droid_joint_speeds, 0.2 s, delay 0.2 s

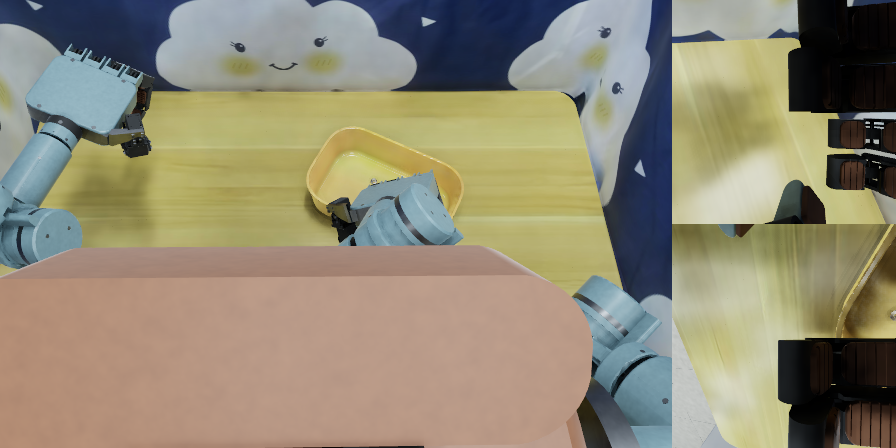R joints 140 -111 -133 -72 -25 99 26, 348 -113 68, -63 -19 -76, -68 61 41, 142, tips -78 -43 123, -125 -203 93, -99 -215 88, -14 -81 61, 5 -92 53. L joints -31 103 -119 121 -12 -87 34, 508 272 167, 2 16 -99, 100 9 4, 18, tips -72 83 100, -69 108 104, -47 120 105, -12 82 60, 8 91 52. Camera 8 -14 846, 44 -2 -90, -1 -100 1

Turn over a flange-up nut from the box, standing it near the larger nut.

[0.02, 0.06, 0.02, 0.00, 0.03, -0.04, -0.01, 0.00, 0.000, 0.000, 0.000, 0.000, 0.000, 0.000, 0.000, 0.000, 0.000, 0.000, 0.000, 0.000, 0.000, 0.000, 0.000, 0.00, 0.00, 0.00, 0.00, 0.00, 0.00, 0.00, 0.87, 0.000, 0.000, 0.000, 0.000, 0.000, 0.000, 0.000, 0.000, 0.000, 0.000, 0.000, 0.000, 0.000, 0.000, 0.000]
